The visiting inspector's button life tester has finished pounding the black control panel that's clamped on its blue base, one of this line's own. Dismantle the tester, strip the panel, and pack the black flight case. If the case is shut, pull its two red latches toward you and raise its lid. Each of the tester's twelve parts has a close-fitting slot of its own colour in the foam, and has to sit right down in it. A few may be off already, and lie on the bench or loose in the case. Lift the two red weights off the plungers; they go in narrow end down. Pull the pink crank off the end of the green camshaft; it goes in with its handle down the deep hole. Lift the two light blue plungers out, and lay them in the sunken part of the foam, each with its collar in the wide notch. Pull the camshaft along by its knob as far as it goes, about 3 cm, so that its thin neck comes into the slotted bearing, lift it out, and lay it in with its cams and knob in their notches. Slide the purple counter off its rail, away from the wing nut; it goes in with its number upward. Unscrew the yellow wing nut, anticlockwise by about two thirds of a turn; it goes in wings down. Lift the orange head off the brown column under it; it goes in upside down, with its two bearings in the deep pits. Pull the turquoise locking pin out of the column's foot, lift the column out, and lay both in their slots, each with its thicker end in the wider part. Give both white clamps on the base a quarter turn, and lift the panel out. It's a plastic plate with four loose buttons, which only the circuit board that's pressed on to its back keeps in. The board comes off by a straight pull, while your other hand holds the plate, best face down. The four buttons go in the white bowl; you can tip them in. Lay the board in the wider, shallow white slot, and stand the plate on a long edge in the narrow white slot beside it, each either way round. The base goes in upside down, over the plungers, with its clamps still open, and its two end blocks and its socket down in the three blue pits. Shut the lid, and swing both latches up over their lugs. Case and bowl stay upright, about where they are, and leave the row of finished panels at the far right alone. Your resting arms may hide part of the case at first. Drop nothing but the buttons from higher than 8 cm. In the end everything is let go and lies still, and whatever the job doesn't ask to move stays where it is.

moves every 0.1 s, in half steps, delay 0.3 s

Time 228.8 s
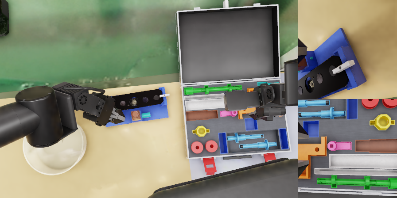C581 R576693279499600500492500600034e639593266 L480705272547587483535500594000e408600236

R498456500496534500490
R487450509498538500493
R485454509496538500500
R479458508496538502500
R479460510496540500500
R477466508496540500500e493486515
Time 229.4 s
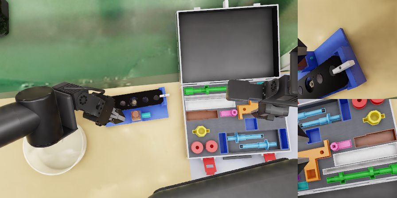C581 R575684277499600495518505598026e638593266 L480705272547587483535500594000e408600236

R473470508496540500500e495478514
R475470506496540498500
R473474506496540498500
R468478503496538500500
R466480501494538499500
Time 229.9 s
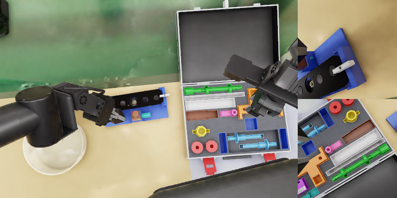C581 R568674278497600491556509583026e637592269 L480705272547587483535500594000e408600236

R464484499494538497500
R462486499496538498500
R458490496494538499500
R456492494494538499500
R454496494494538499500
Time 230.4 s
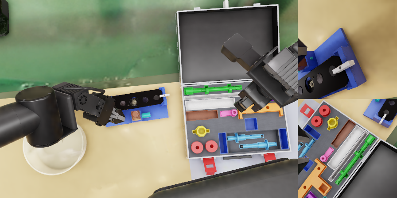C581 R559669278494599489579511560026e636592270 L480705272547587483535500594000e408600236

R453498492494536499500
R453500492494536499500
R451502492494538499500
R450504494494538499500
R451506492492536499500
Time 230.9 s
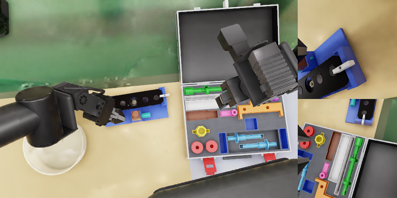C581 R547668278490599487595513527026e633595271 L480705272547587483535500594000e408600236

R451510492492536499500
R449512491494538499500
R449514489494538499500
R451516490494536501500e460528519
R451520492494536501500e456528518
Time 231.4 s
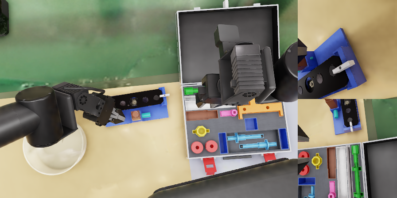C581 R535670278486598487599513491026e627601274 L480705272547587483535500594000e408600236

R453522492494536499500
R453526490492538499500
R453530488492538499500
R455530492494538499500
R457532492494536499500
